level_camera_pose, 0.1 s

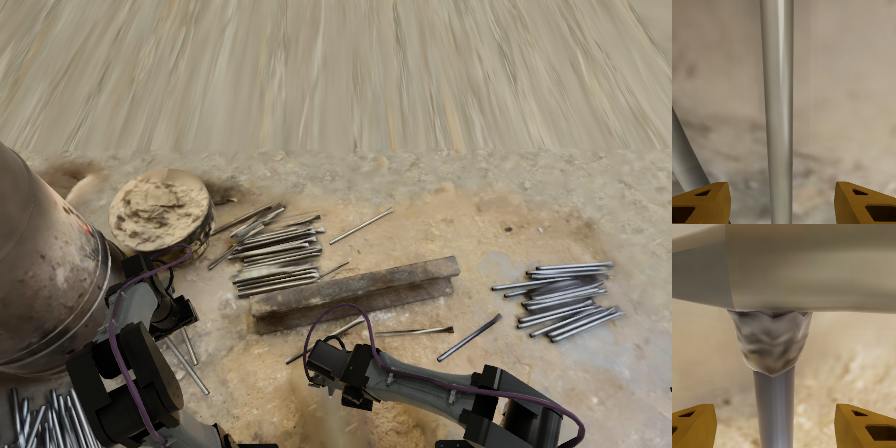R 67 911 119, 7 99 8, 18 -9 98, 49. L -356 910 245, -2 100 3, 87 0 50, 41. Camera 937, 1 87 50, 100 -1 0
R517728280507599508518491598049 L411728311498600503587500550041

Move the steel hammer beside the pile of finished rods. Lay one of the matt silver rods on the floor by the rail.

R514730281503599511518489598048 L410731312497600505587500549040
